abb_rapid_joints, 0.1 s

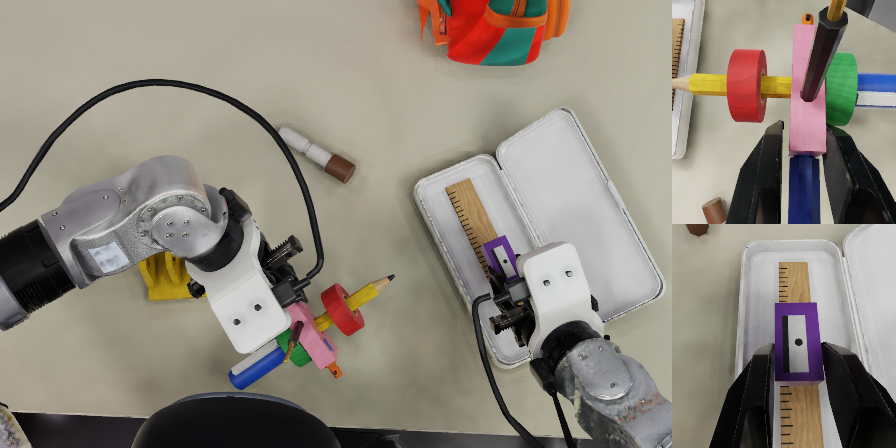R joints -48 -96 84 -24 81 -17 -8, 276 -188 49, 74 37 -55, 45 -90 -1, 23. L joints -86 56 -71 -4 -22 -10 -67, 226 11 86, -25 -50 -83, -54 78 -31, 17. Camera 60 -42 913, 28 2 -96, 6 -100 0
T_ROB_R: MoveAbsJ [-47.9,-95.9,83.6,-24.4,81.3,-17.2,-7.7], vmax, fine, tool0;
T_ROB_R: g_MoveTo 22.7;
T_ROB_L: MoveAbsJ [-86.2,55.8,-71.1,-3.6,-22.2,-9.6,-67.5], vmax, fine, tool0;
T_ROB_L: g_MoveTo 16.9;

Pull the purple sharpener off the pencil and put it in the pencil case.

T_ROB_R: MoveAbsJ [-47.7,-96.0,83.8,-24.7,80.8,-17.0,-7.9], vmax, fine, tool0;
T_ROB_R: g_MoveTo 0.0;
T_ROB_L: g_MoveTo 0.0;
